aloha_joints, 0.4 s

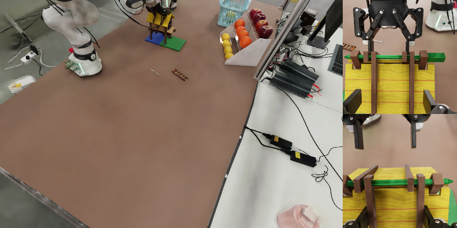R joints -38 23 100 -152 11 181 -49, 213 -17 202, -5 62 -79, 100 8 0, 74. L joints -9 -35 -60 -162 -122 139 116, 189 83 226, 8 -80 -59, -100 -9 -1, 89. Camera 861 -1141 862, -23 53 -82, 88 47 6
[-0.163, -0.615, -1.043, -2.823, -2.127, 2.422, 2.032, 0.99, -0.658, 0.407, 1.738, -2.653, 0.185, 3.159, -0.853, 0.83]

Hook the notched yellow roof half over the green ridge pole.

[-0.163, -0.615, -1.043, -2.823, -2.127, 2.422, 2.032, 1.00, -0.694, 0.408, 1.771, -2.660, 0.182, 3.152, -0.848, 1.00]
